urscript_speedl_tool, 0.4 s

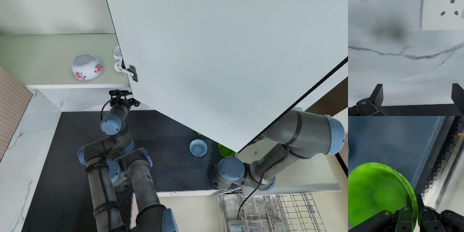R 370 1020 374, -39 92 -1, 85 36 39, 7. L -247 753 564, 0 52 86, 100 0 0, 87. Camera 1069, 0 86 50, 100 0 0

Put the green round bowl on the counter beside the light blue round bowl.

speedl(in_tool([0.023, -0.042, 0.074, 0.00, -0.03, 0.04]), a=5) # right
rq_move(254) # right
speedl(in_tool([0.000, 0.000, 0.000, 0.00, 0.00, 0.00]), a=5) # left
rq_move(0) # left
